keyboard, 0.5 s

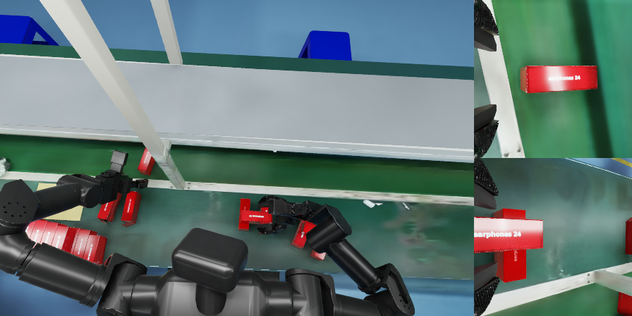R 95 1155 194, -66 75 5, 7 -1 100, 65. L -404 1195 355, 11 90 42, 97 0 -26, 64. Camera 1277, 1 94 35, 100 -1 0

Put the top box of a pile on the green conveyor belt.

R> a3 f11 x39
